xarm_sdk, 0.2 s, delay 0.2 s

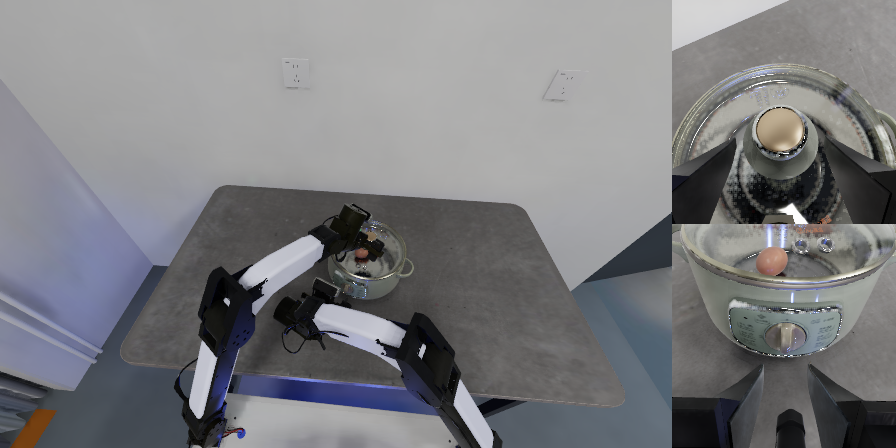R 326 27 97, 75 -35 -56, -41 -91 2, 33. L 474 -39 189, 61 -43 -67, -58 -81 0, 71. Camera -60 17 828, 68 5 -73, 9 -100 2
right.set_servo_cartesian([326.3, 26.9, 97.2, 178.3, -55.7, -23.1])
right.set_gripper_position(322)
left.set_servo_cartesian([474.4, -39.3, 188.6, -179.9, -48.2, -35.8])
left.set_gripper_position(688)

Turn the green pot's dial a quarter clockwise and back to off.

right.set_servo_cartesian([326.3, 26.9, 97.2, 178.5, -55.6, -23.2])
right.set_gripper_position(309)
left.set_servo_cartesian([462.3, 1.3, 220.5, -182.4, -46.7, -32.4])
left.set_gripper_position(692)
